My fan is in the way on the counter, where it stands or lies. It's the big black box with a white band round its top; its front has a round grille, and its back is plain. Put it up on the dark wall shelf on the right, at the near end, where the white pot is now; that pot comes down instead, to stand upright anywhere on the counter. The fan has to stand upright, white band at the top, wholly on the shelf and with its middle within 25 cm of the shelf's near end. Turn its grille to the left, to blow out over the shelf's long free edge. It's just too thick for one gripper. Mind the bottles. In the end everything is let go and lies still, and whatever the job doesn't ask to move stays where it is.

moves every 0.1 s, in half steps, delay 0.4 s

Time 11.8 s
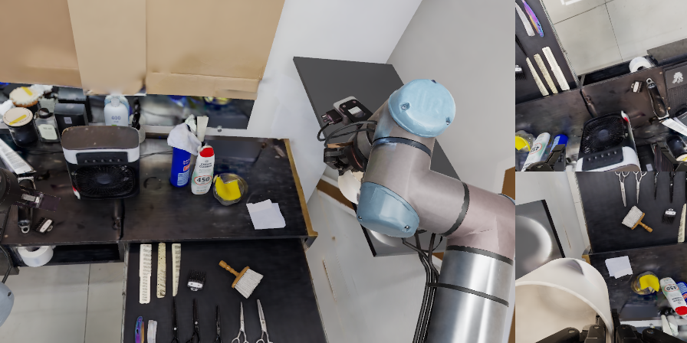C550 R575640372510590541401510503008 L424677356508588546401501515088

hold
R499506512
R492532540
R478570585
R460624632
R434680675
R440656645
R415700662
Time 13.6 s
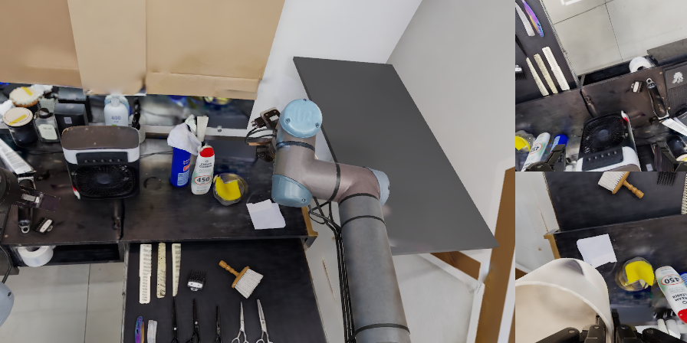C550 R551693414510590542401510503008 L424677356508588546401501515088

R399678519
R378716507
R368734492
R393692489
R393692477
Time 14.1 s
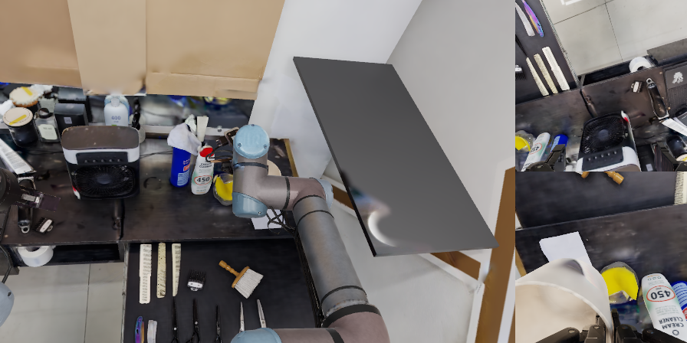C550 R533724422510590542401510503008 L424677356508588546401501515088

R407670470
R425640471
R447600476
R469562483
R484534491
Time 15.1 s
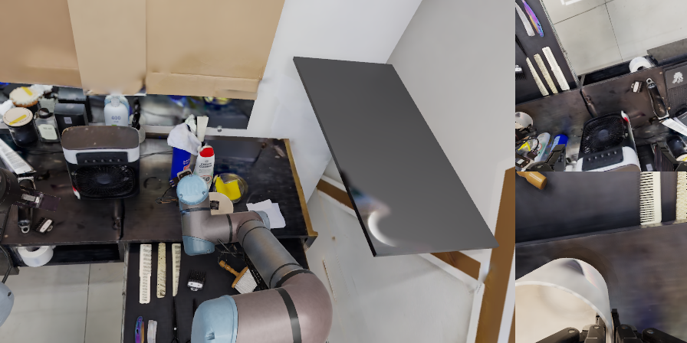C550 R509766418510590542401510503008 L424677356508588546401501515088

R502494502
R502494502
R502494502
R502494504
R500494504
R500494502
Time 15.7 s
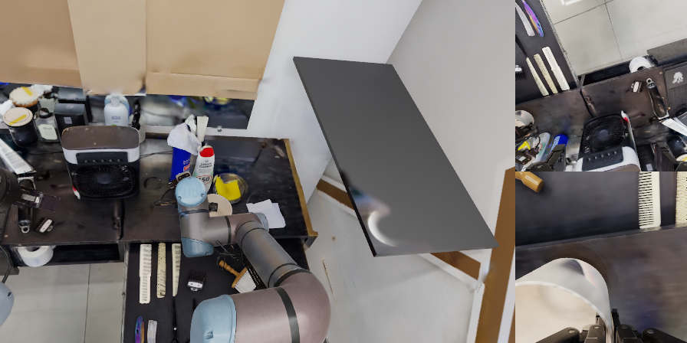C550 R509767417511590541401510503008 L424677356508588546401501515088

hold
hold
hold
hold
R500504500 L500500500500500500460
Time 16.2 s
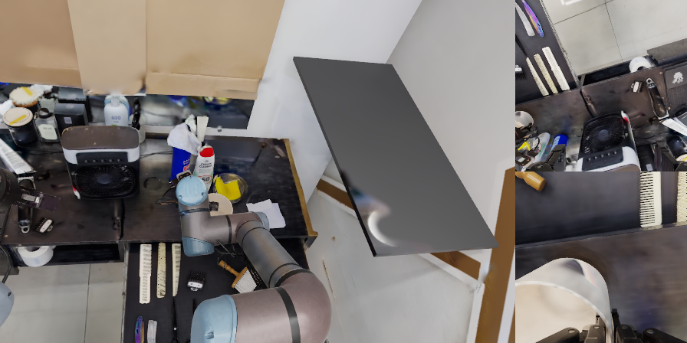C550 R509766418511590542401510503008 L424677356508588546401501515088

R500506500 L500500500500500500460
R500508500 L500500500500500500460
R500510498
R500514498 L500500500500500500460
R500516498 L500500500500500500460
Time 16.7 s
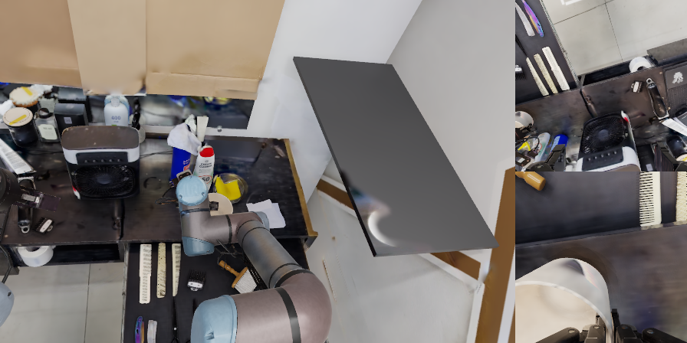C550 R509766418510590542401510503008 L424677356508588546401501515088

R500516498 L500500500500500500460
R500516498 L500500500500500500460
R500516498 L500500500500500500461
R500516498 L500500500500500500475
R500516498 L500500500500500500489
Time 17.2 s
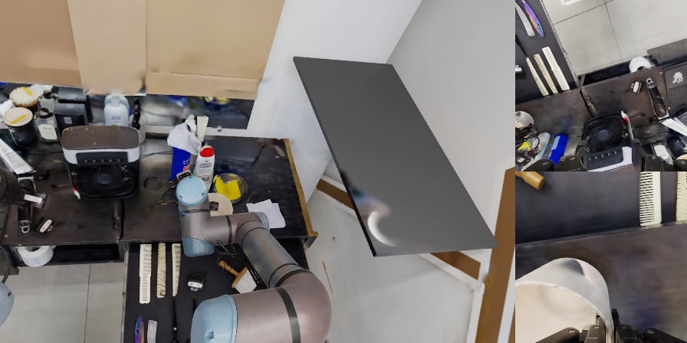C550 R509766418510590542401510503008 L424677356508588546401501515040

R500516498 L500500500500500500493
R500516498
R500516498
R500518498
R500518498
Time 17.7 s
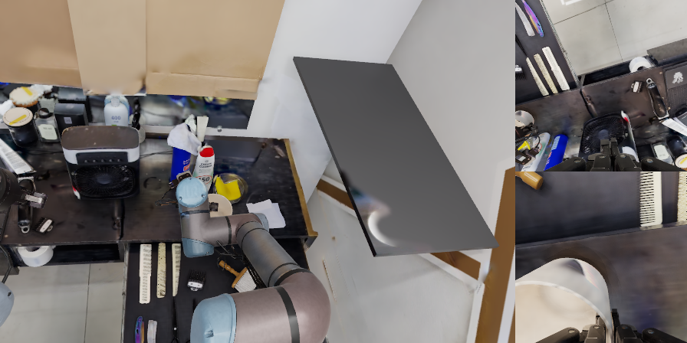C550 R509768418510590542401510503008 L424677356508588546401501515000

R500516498
R500514498
R500514498
R500514498
R500514498
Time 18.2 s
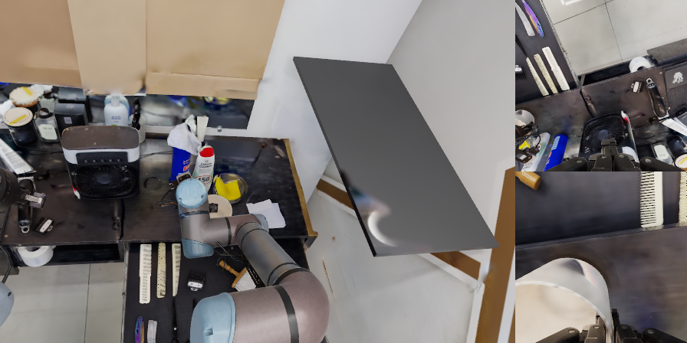C550 R509769418510590542401510503008 L424677356508588546401501515000

R500512498
R500500500
hold
hold
R500496500
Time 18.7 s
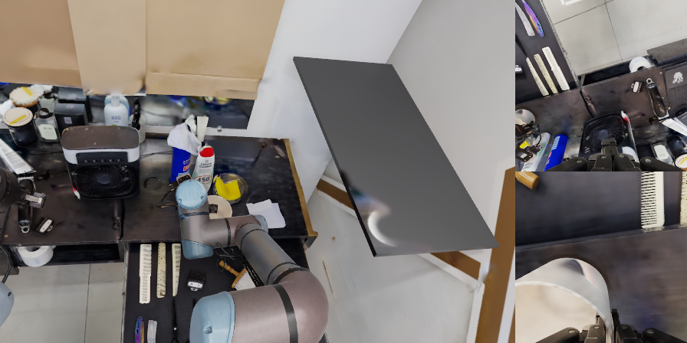C550 R509770418510590542401510503008 L424677356508588546401501515000

R500494500
R498492502
R498492502
R498492502502500500526
R498492502502500500526
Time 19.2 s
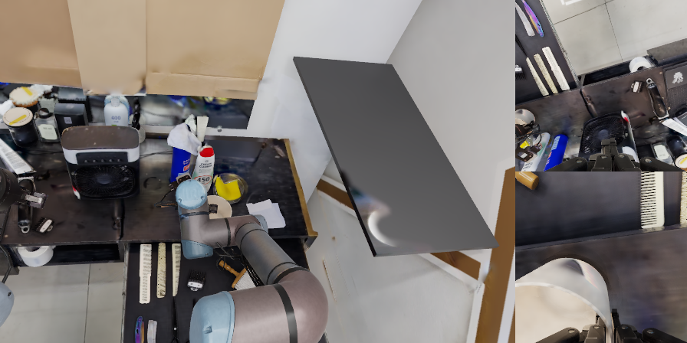C550 R509770418510590542401510503008 L424677356508588546401501515000

R500492502502500500526
R500494502502500500526
R500494500500500500514
hold
hold
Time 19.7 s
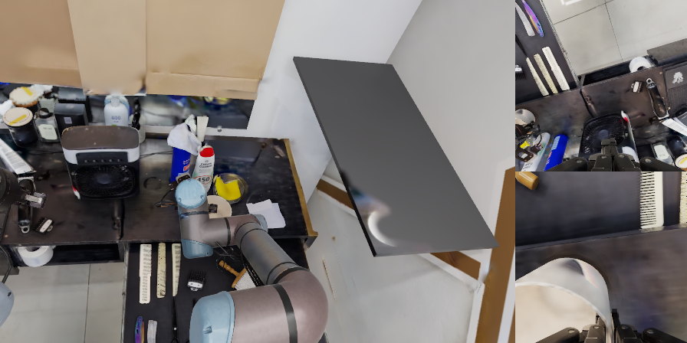C550 R509770418510590542401510503020 L424677356508588546401501515000

hold
hold
hold
hold
hold
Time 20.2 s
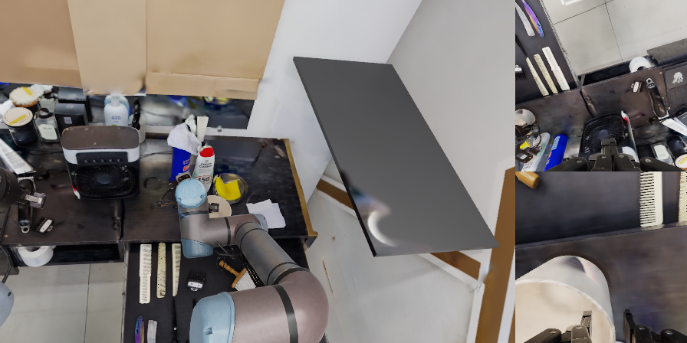C550 R509769418510590542401510503034 L424677356508588546401501515000

R498486494
R497472488
R493446476
R489426466
R472404465
R461384468
R447378474500500500466
R439372483502500500466
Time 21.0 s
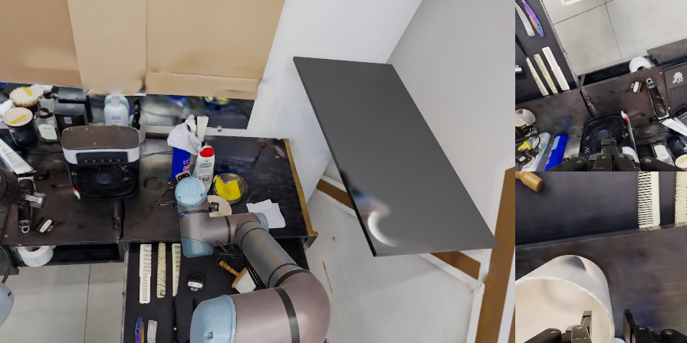C550 R508765416510590542401510503034 L424677356508588546401501515000

R439382489502500500466
R444394490
R460424494500500500481
R474450497500500500495
R486472499
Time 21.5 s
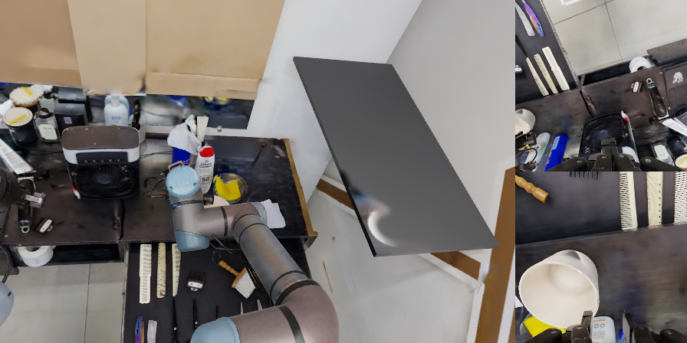C550 R501747413510590542401510502019 L424677356508588546401501515000

R494486498
R498494500
hold
hold
hold
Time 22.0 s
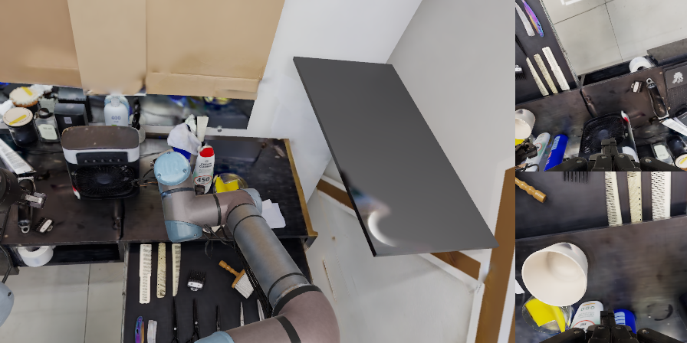C550 R496738412510590542401510502000 L424677356508588546401501515000

hold
L500500502
L502502510502498498500
L507506524502494496500
L512510540504490494500
L515516557506484490500
L519520573509480486500
L522526589511476483500
L522532601513472479500
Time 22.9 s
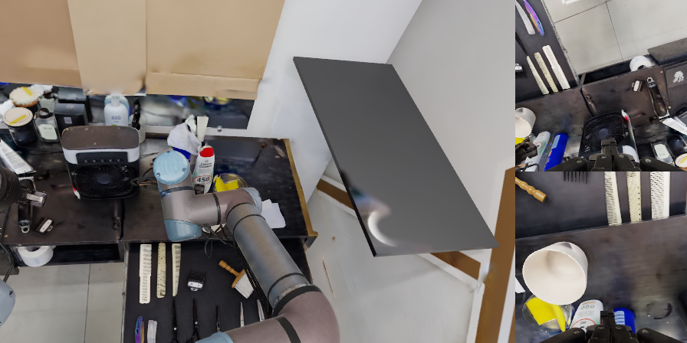C550 R496738412510590542401510502000 L425677358508588547401502514000

L523538613513468477500
L519546621515464475500
L518552629517462471500
L514560634519460469500
L508566634521458467500
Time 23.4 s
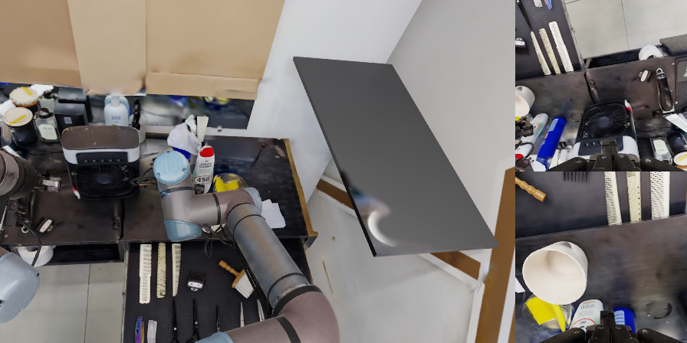C550 R496738412510590542401510502000 L428681370509585553400509503000

L502572632520458465500
L494578628520456461500
L488584625522456459500
L479588617522454457500
L473590607524454457500
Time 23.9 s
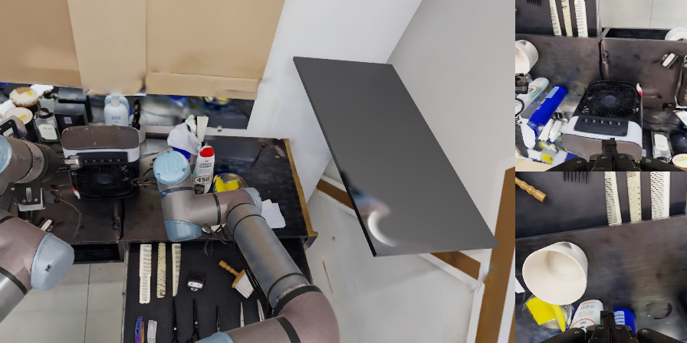C550 R496738412510590542401510502000 L431689390510578562405525484000

L464592596524456455500
L458594584524456455500
L451594570524458455500
L447592558526458455500
L444590545526460453500
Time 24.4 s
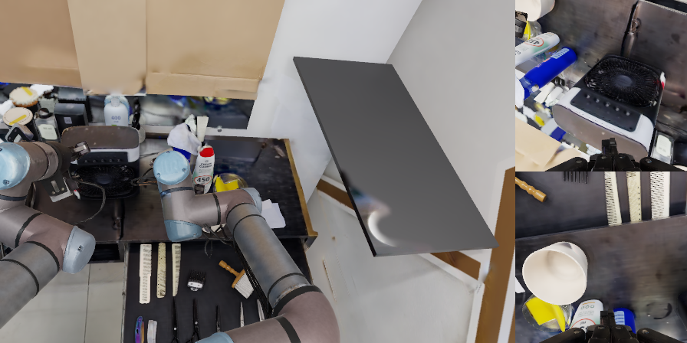C550 R496738412510590542401510502000 L428702409510567573419548467000

L441586531526462453500
L437582519524464455500
L436578507524466455500
L438572497524468457500
L437566487524470459500
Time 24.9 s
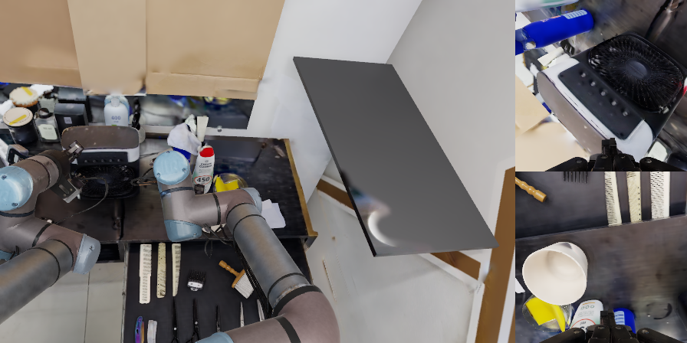C550 R496738412510590542401510502000 L421716419507555583441570459000

L441560479522474461500
L443552475520476463500
L447546470520478465500
L451540468519482469500
L457534468517484471500
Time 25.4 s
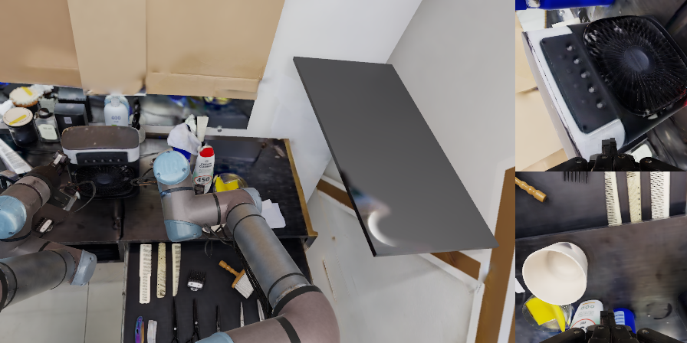C550 R496738412510590542401510502000 L412727419504542591466586461000

L463528470515486475500
L469522471511488479500
L475516477509490484500
L481512483507494488500
L487508489504496494500
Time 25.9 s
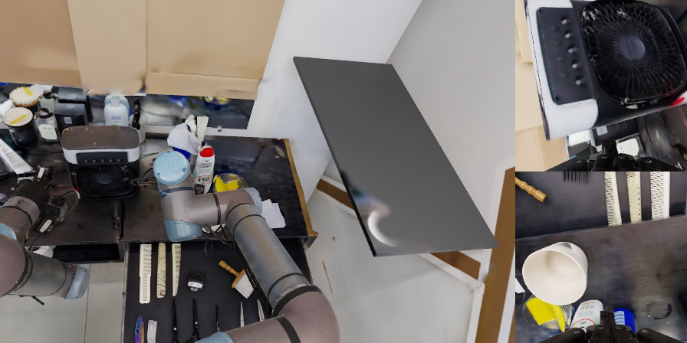C550 R496738412510590542401510502000 L405733415501533594485593468000

L492506492
L496504496
L498502498
hold
hold
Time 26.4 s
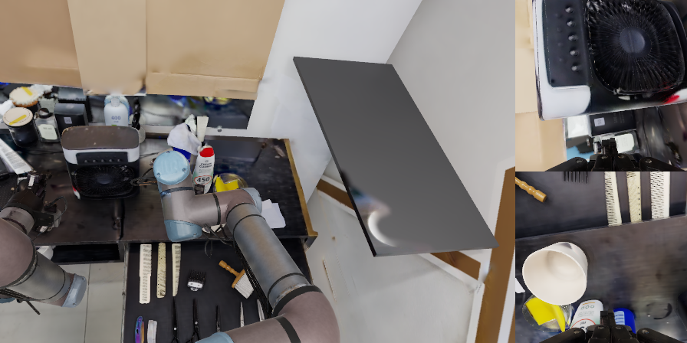C550 R496738412510590542401510502000 L402735412499529596492595471000

R498500502500502502500
R492502508504506506500
R485506519509514516500
R475510531513522525500
R466516542518532537500
R458518552520540547500
R453518560523546557500
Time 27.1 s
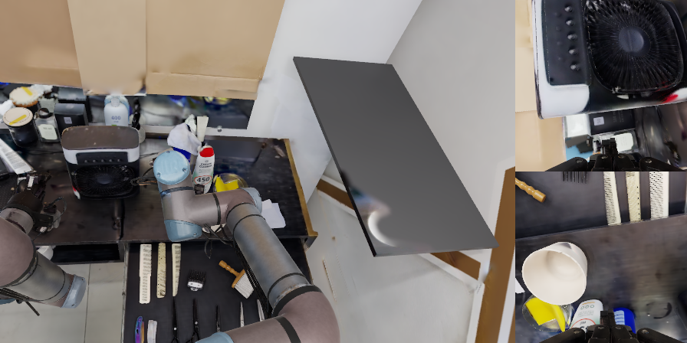C550 R496738412509590543400508504000 L401735412499529596492595471000

R447516566525550567500
R443514569525552575500
R439510569526554583500
R439506565524554589500
R441500561520552593500
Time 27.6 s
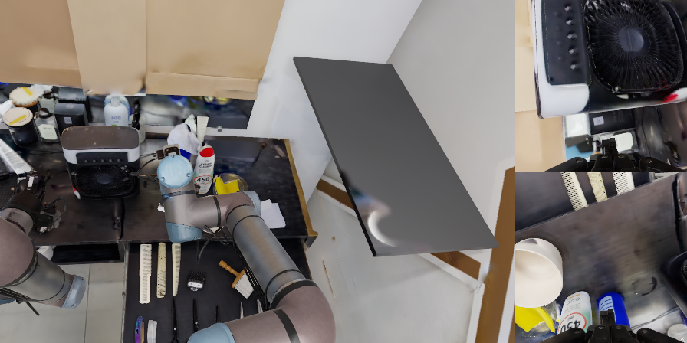C550 R490739420498586552404484523000 L401735412499529596492595471000

R442496553518548595500
R446492544514544595500
R452488536512538594500
R455486526508532590500
R461484518506528586500
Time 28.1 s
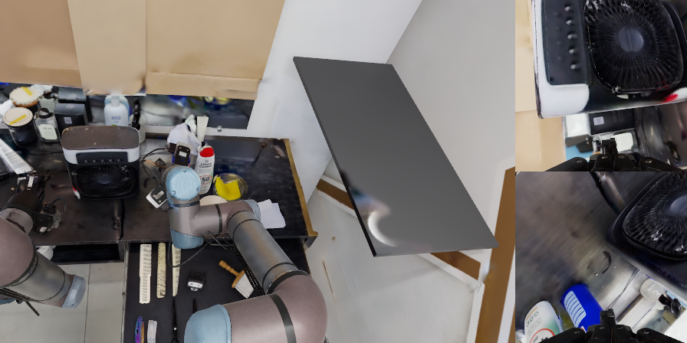C550 R481740430479572566431442542000 L401735412499529596492595471000

R466484509503522578500
R472486503503516570500
R476488499501512560500
R482492497500508548500
R488496495500506534500
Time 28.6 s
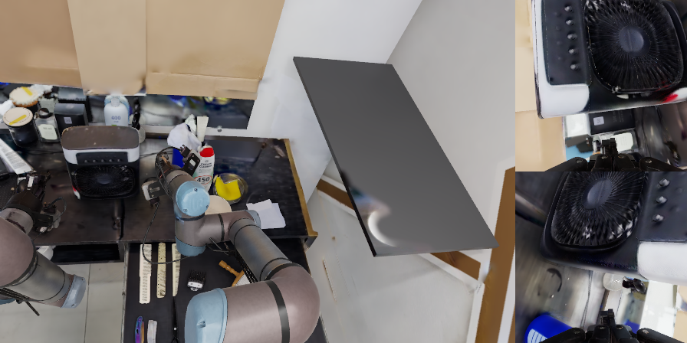C550 R473737435461554575474416547000 L401735412499529596492595471000

R492500496499504522500
R496502496499502512500
R498504498500500506500
R500504498
R500504498
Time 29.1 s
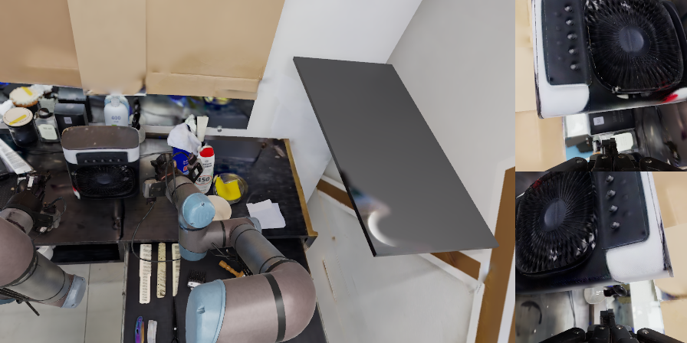C550 R470735435453542578500412547000 L401735412499529596492595471000

R500504498
hold
hold
hold
hold
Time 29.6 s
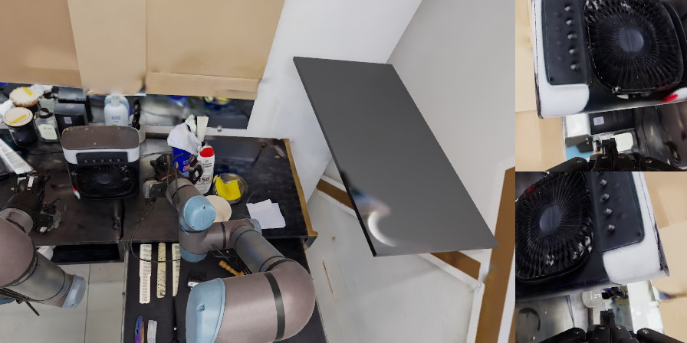C550 R470735435452540578502412547000 L401735412499529596492595471000

hold
R494504506 L501502512
R491506512 L501506522
R485510519 L504510534
R481510523 L504512540
R481510523 L504512540
R481510523 L504512542
R481510523 L502512542
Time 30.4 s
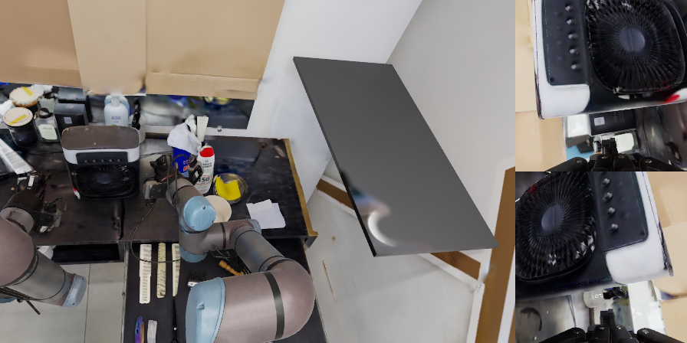C550 R470736436452540578502412547000 L402735413499529596492595471000

R481510523 L502512540
R481510521 L502512538
R483508519 L502512536
R485508519 L504510534
R487506517 L503510530
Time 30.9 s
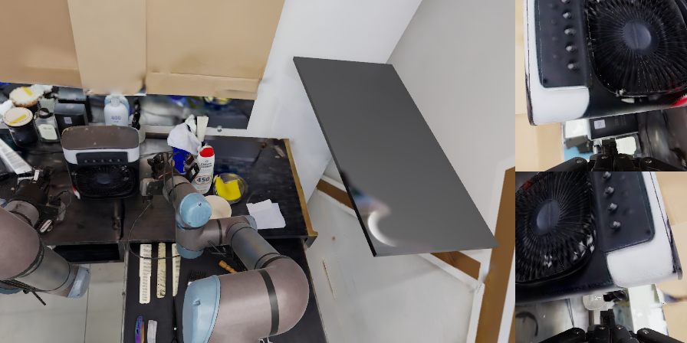C550 R467738439452540578502412547000 L402737420499529596492595471000

R487506515 L503508528
R489504513 L501508522
R490504510 L501506520
R490504510 L501506518
R490504510 L501506518
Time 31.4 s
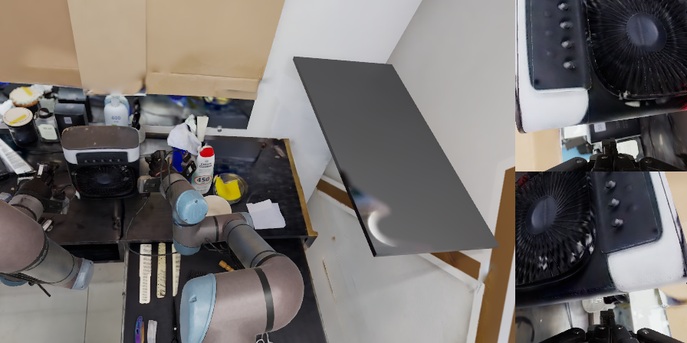C550 R465739442452540578502412547000 L403738425499529596492595471000

R490504508 L501506516
R492502508 L501506516
R492502508 L501506514
R494502508 L501506512
R494502506 L500504510
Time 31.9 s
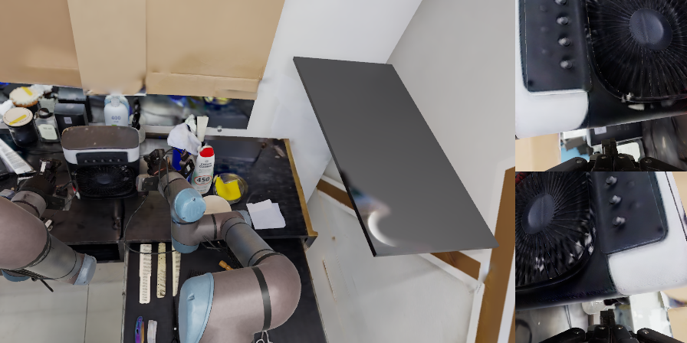C550 R464740443452540578502412547000 L403739428499529596492595471000

R494502506 L500504510
R494500504 L500504510
R494500504 L500504508
R494500504 L500504508
R494500504 L500504508
